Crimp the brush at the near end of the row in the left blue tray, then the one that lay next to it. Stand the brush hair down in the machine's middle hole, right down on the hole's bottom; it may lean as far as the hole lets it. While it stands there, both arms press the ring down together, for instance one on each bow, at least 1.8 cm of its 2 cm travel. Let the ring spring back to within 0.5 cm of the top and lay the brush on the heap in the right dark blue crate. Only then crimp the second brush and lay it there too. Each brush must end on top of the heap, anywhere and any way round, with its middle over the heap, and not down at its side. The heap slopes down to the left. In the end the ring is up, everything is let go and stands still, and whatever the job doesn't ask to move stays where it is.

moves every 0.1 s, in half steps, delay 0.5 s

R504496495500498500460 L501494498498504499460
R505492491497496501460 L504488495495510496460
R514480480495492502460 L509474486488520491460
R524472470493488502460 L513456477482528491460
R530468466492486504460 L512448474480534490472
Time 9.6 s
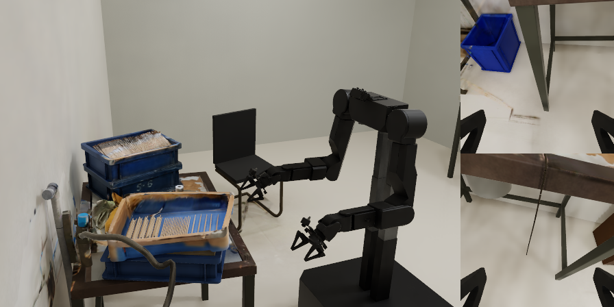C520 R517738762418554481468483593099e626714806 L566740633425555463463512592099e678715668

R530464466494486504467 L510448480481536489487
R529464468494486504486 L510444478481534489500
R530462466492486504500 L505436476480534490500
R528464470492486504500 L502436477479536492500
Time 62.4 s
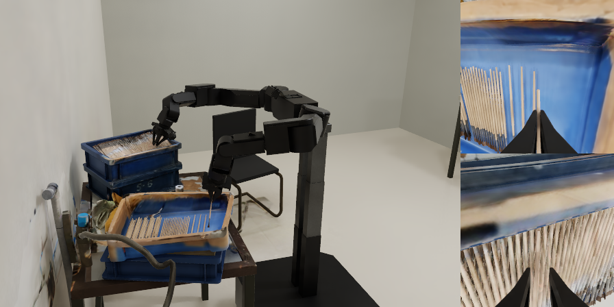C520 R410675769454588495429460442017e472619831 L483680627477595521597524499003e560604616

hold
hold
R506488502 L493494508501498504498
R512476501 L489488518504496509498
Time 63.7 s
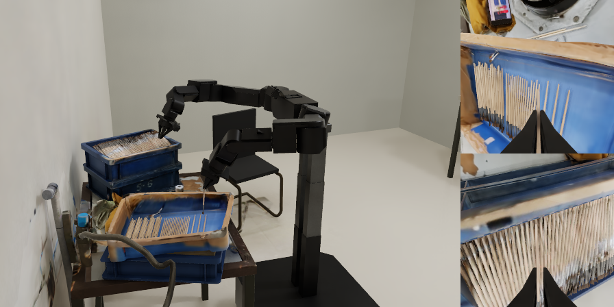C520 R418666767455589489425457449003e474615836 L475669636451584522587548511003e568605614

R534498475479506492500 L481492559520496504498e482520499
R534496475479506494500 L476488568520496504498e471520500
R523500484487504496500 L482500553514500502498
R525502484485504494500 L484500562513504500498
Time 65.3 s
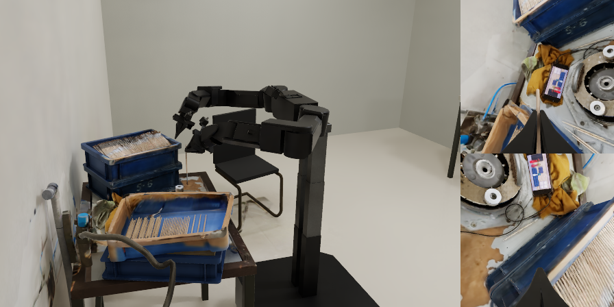C520 R439661750461578452412453495000e480626848 L456647676425552540566557549003e557610616

R552538463465510490500 L489534551535492500498
R554540466467512491500 L492542556538492498498
R554536464467510491500 L493538554537492500498
R556534458465508492500 L493538552537492500498
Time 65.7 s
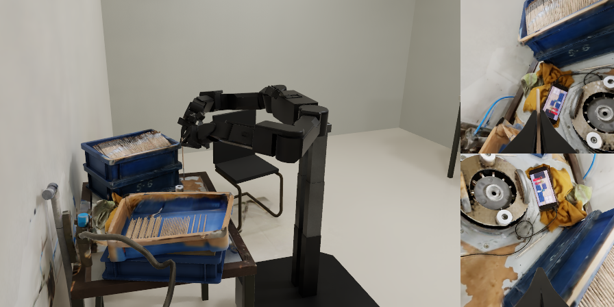C520 R443664746461572443410457508000e482633849 L452644683420543543560552560003e552614617

R552538457465510492500 L493546552537490500498e463580519
R556544452465506490500 L493558552535490500498e464592525
R550542456470504489500 L496580551531492501498
R537538467476506491500 L496588543525490501498
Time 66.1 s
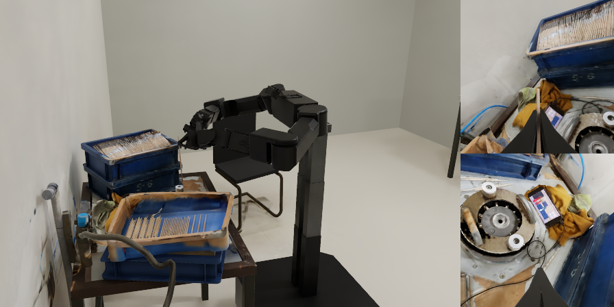C520 R451671740456557430410469531000e485646850 L448646690413526543550535579003e546624619

R527530470479504494500 L496588534521490498498
R522518475487500496500 L500560527511496497498
R514516479488502497500e515544484 L496550520509496498498
R510512480486504498500e517546484 L493546510508492500498
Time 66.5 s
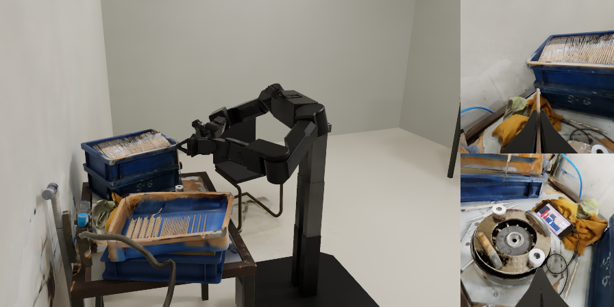C520 R458678735453544424412480543000e488658849 L445652695409513539541519589003e542635621

R517522478485504494500 L494562519509494496498
R512518481488502497500 L498558520509496496498
R507514483492502500500 L496546513507496496498
R502514486494504498500 L497540512506496495498
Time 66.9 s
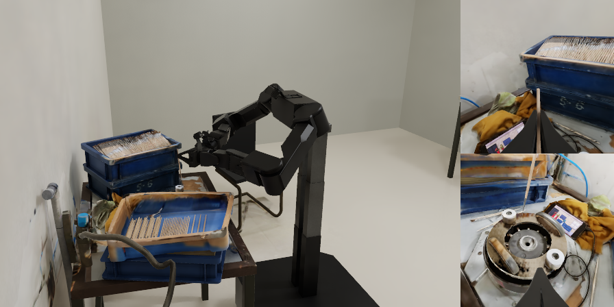C520 R462684733452537421413489548000e491667847 L445662700407506535535509593003e538648626

R504514487495502496500 L497532510
R504514485492502498500 L499530512505498497498
R504516487492504498500 L497530512e500534515
R507520483493504496500 L498534514
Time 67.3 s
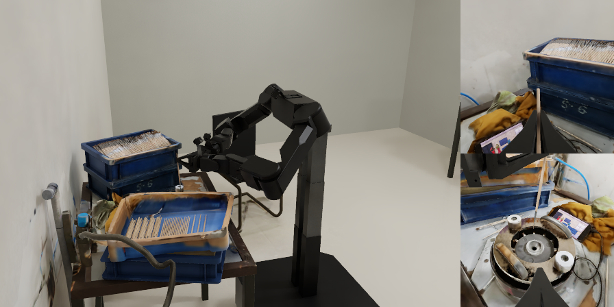C520 R465686731451531419414494550000e494672846 L444668701405503531531505595003e536653628

R507516483492502498500 L499534512506498495498
R502510486 L500528508
R499508489 L499524510
R496504491 L500522508
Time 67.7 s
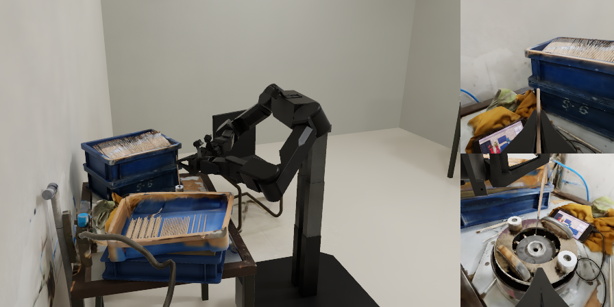C520 R465688730449528419415497552000e495675845 L444670701404501529529503596003e536656630

R497502489 L500520508
R500502492 L501520511
L501520511
L500516508
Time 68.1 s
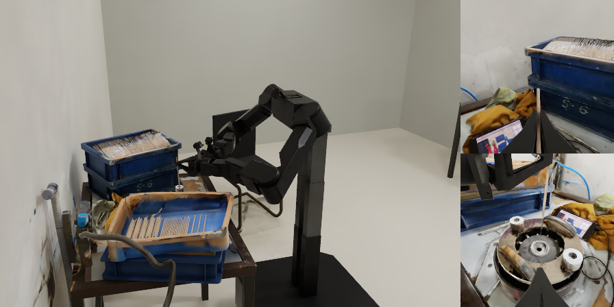C520 R466690729449527418415500553000e497677844 L444672702404501528528502596003e536659631

L499508502
L500504500
hold
hold
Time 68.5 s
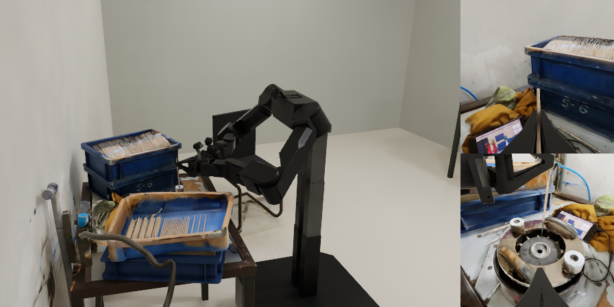C520 R466690728449526418415500553000e497678843 L444673702404502528528501596003e536659631

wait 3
L500504500
L500506500
L500514500499500496498
L500518500497500495498
L502524501
L502528501499500496498
L502534501
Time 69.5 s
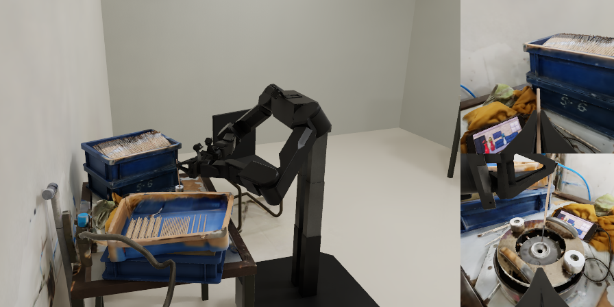C520 R466690728448526418415500553000e497678843 L444675703404502528528501596003e536660632

L501534502
L501536502
L503544503
L503542503
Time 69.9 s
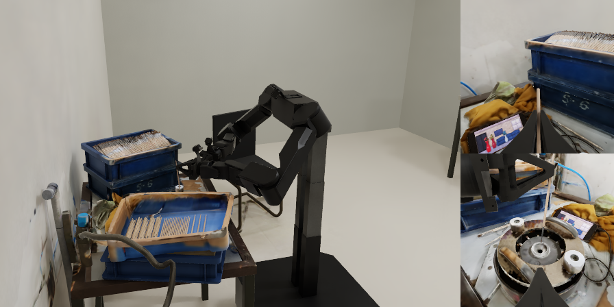C520 R466690728448526418415500553000e497678843 L443678702404504527527500596003e536661632

L502536501
L502528501
L501522502
L503522503
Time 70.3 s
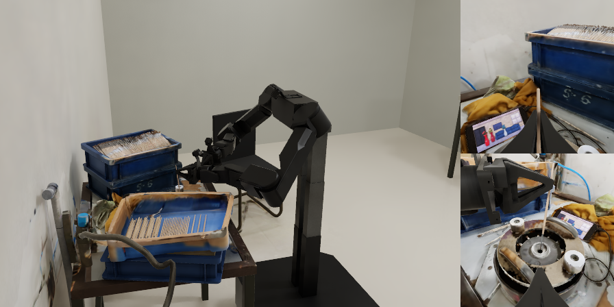C520 R466690728448526418415500553000e497678843 L443682702404504527527500596003e537663633

L502522501
L502522501
L502520501
L502514501e505512504
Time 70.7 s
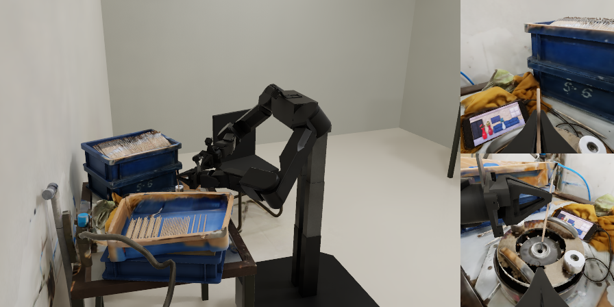C520 R466690728448526418415500553000e497678843 L443688702404505527527499596003e537666634

L501510502e506510502
L502508501
hold
hold
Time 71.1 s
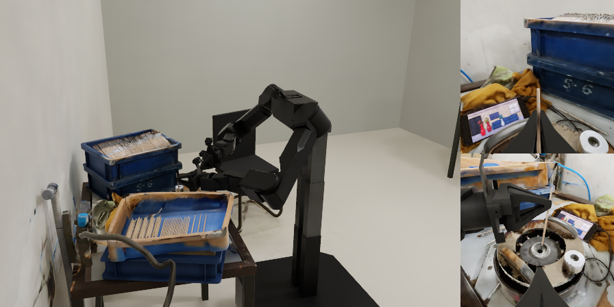C520 R466690728448526418415500553000e497678843 L443690702404505527527499596003e537667634

hold
L499500498498500501520
L499500498498500501520
L500500500500500500516
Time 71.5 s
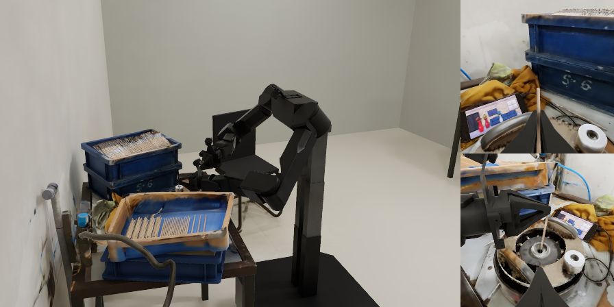C520 R466690728448526418415500553000e497678843 L444693703404506528528500596003e538668635

hold
hold
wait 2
L499498498497504497479
L497498495496508493479
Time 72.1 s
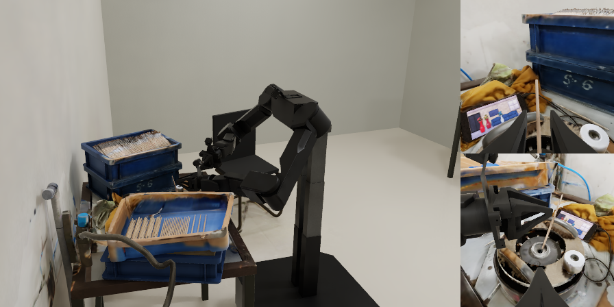C520 R466690728448526418415500553000e497678843 L444693702404505528528501596021e538668635

L492492479489512486491
L484484460482516482500
R500502500 L480484446476516483500
R499502498501500498500 L480492448476516481500
R498510487506500495500 L477500458478518477500
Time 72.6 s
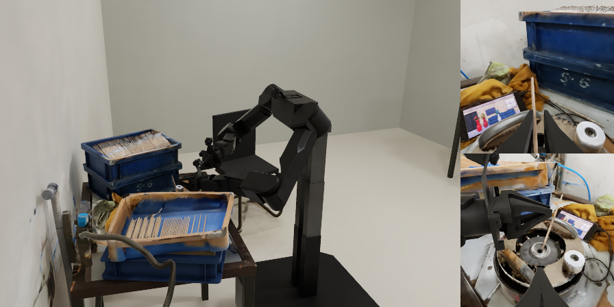C520 R466690728448526418415500553000e497678843 L444693704405508531531500595005e538667634

R498516477508500494500 L470506458478518477500
R497520462510500493500 L463508456477516479500
R494522457514500494500 L458514457476516476500
R493522452514500494500 L458516465478518477500
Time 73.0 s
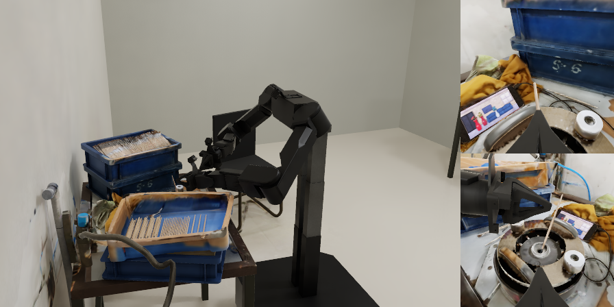C520 R466690728448526418415500553000e496679842 L443692702413524543545505589000e537658630

R494524455515498492500 L453512474479518479500e449464531
R494524457515498492500 L457516477478518477500
R490524455515500492500 L456516479478518477500
R492528456515500492500 L460516495477518479500
